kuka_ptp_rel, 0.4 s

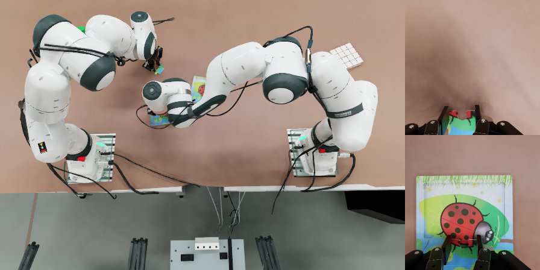R joints 67 49 14 -86 -29 135 92, 168 176 20, 16 3 -99, 8 -100 -1, 39. L joints -71 32 34 -128 -37 150 -64, 439 227 11, 0 1 -100, 83 -56 0, 39. Camera -300 -1 1165, 30 0 -96, -3 -100 -1

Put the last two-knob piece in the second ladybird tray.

R: PTP_REL {A1 0.27, A2 -0.07, A3 -0.20, A4 -0.13, A5 -0.54, A6 0.07, A7 0.59}
R: GRIP(49.2)
L: GRIP(29.7)
